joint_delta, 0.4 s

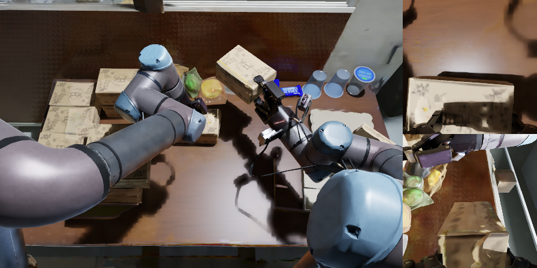R joints 73 -79 125 -51 41 -85, 612 -149 217, 86 51 5, -3 -4 100, 73. L joints 59 -64 101 -134 -102 -31, 581 51 66, 0 -24 -97, -1 97 -24, 87. Camera 43 11 947, 49 -1 -87, 0 -100 1

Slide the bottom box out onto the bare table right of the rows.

R500500500500500500499 L474512481500504474501
